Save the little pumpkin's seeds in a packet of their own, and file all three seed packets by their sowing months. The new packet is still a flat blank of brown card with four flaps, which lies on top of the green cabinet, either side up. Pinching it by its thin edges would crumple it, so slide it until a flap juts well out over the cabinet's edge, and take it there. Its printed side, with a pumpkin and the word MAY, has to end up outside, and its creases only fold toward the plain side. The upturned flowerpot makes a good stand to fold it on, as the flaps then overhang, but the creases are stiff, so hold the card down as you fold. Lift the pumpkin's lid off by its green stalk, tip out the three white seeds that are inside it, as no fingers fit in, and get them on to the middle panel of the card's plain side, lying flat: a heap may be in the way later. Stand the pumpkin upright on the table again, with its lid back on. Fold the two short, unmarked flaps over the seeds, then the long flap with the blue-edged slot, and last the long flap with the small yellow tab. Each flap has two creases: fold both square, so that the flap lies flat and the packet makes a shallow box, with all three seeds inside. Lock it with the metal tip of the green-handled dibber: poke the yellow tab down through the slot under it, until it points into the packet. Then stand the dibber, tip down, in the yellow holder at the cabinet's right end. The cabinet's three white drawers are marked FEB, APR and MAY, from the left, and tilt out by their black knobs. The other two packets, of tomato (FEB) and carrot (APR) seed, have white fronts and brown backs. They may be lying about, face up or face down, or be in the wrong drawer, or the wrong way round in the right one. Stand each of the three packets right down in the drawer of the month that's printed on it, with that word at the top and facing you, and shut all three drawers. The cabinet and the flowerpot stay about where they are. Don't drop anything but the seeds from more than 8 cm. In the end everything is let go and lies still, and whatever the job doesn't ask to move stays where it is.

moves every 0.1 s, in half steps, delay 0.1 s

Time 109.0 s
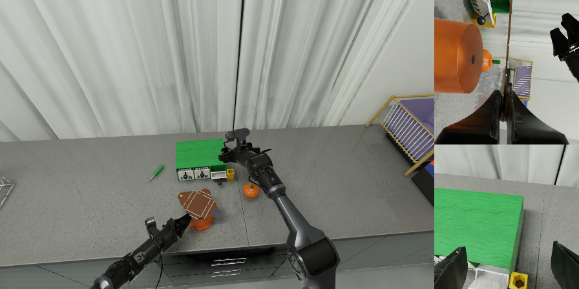C549 R514660387468557576594511531069 L476682328566514574510401510001

L510552496494506504500
L510544496496506506500
L510544496496506506500
L510546498498506508500
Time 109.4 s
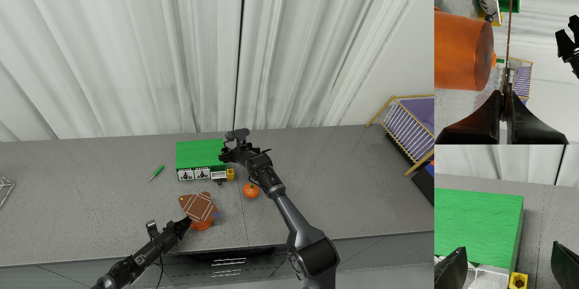C549 R514660387468557576594511531069 L476685327566514573507401512001

L510548500498504508500
L510546498500504508500
L510542498500506508500
L510536496500506508500
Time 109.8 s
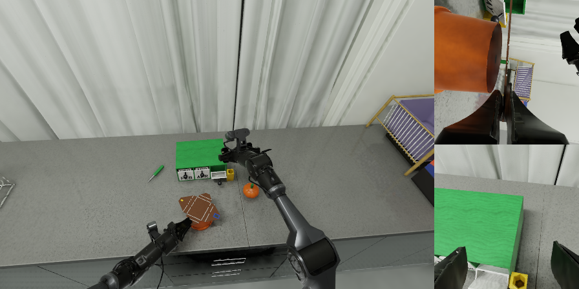C549 R514660387468557576594511531069 L476688328566514574507401513001

L510530496500506508500
L508530496500506508500
L508530496498506508500
L510530496498506508500
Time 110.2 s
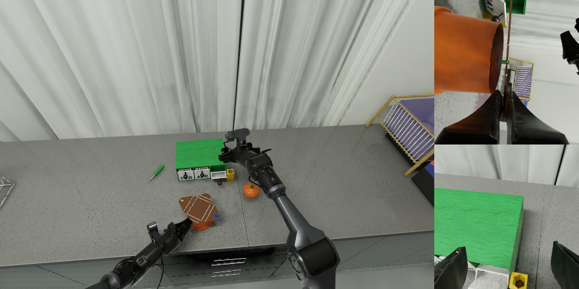C549 R514660387468557576594511531069 L476689328566514574507401513001

L508524496500506508500
L506514496500504506500
L502508496
L500506498
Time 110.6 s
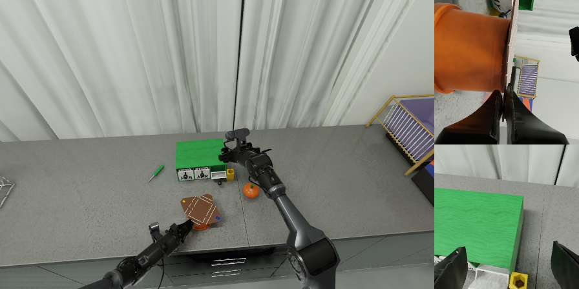C549 R514660387468557576594511531069 L477692327567516572510401513001

L500506500
hold
hold
hold
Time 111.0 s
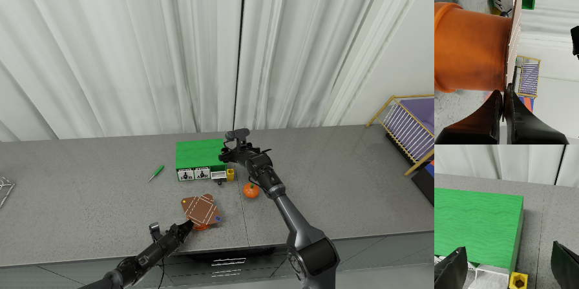C549 R514660387468557576594511531069 L477692327568516572510401513001

hold
L494502502
L490504504
L492502504
L494502502
L496502502
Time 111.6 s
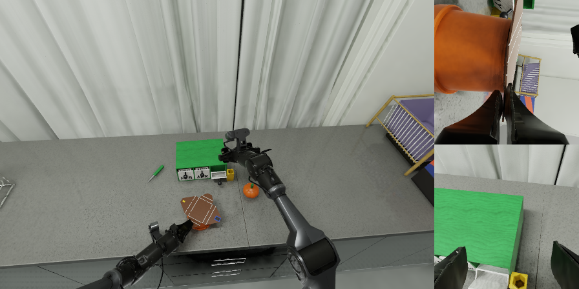C549 R514660387468557576594511531069 L477692327568516571511401512001

L498502502
L496502502
L496502502
L498502502
hold
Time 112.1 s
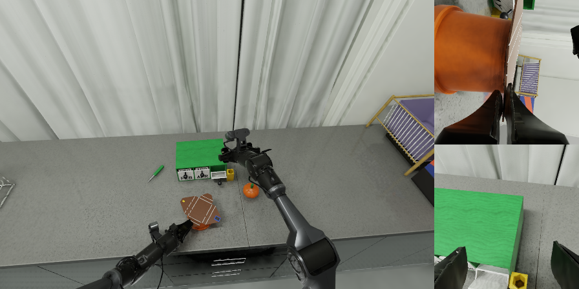C549 R514660387468557576594511531069 L476692328568517571511401512001

hold
R507474488 L498502500500500500534
R513446477500498498500 L498502500500500500534
R517426467 L500500502500500500523
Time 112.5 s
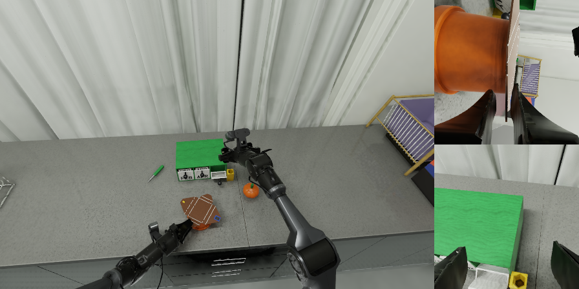C549 R514659386469557576594511531069 L476693328568517571511402513021

R513438475 L502496500
R518448463500496500500 L502494500
R524456453498496498500 L502494500
R529452443498494496500 L500496502
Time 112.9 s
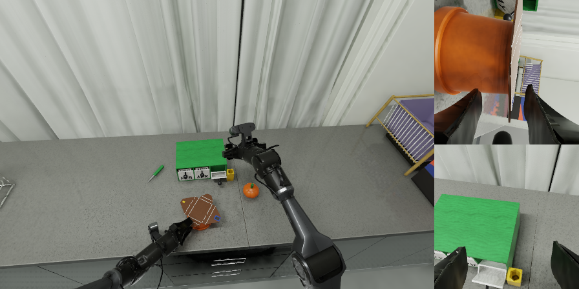C549 R518648381469556577594509532069 L476693328568518572511402514034

R533464433498494496500 L500496502
R537478428498494496500 L502496500
R537494426498494496500 L502496500
R522510451496494498500 L502496500
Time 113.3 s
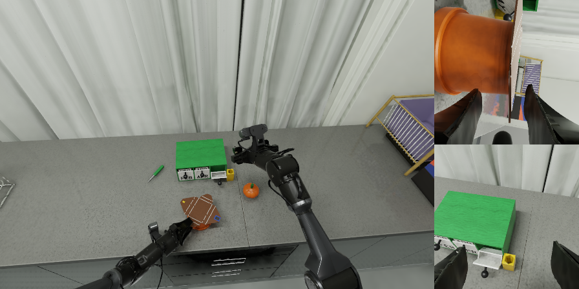C549 R525639370468555578594507534069 L476693328568518571512402513034

R522520453494494498500 L500496502
R526526447492494496500
R531526437494494496500
R520524457494494496500
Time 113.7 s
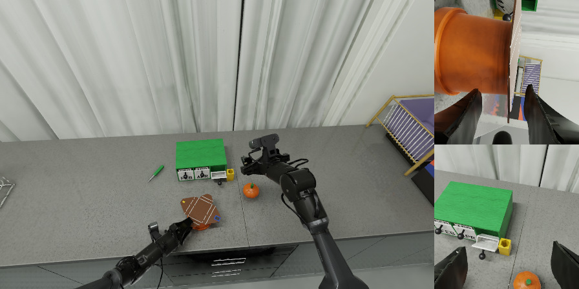C549 R531638359467554578593505536069 L476693328568517572511402513034

R518530457494494498500 L490496490
R522540451492492496500 L481496479
R529546441490492496500 L475496471
R516538463490494498500 L481504475
